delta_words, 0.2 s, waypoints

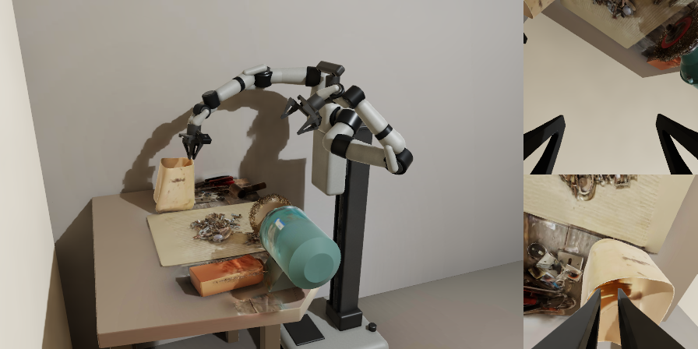R -284 574 1781, -12 98 -13, -79 -17 -59, 17. L 104 387 1574, -75 61 -26, 59 44 -68, 89. Camera 806, 0 34 94, 100 0 0

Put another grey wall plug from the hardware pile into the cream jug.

R right 27 down 8 near 24 tipaway 1 ccw 1 tipright 1 close 1 L right 0
